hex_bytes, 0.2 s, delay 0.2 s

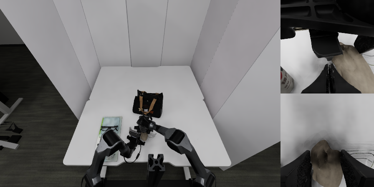R 12 941 473, 5 99 16, 98 -2 -19, 51. L -25 957 450, 37 52 77, 91 -4 -41, 0. Camera 973, -1 72 69, 100 2 0

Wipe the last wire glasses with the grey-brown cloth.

80C8AE7FA8128007FC9A1800800800800800800FFF
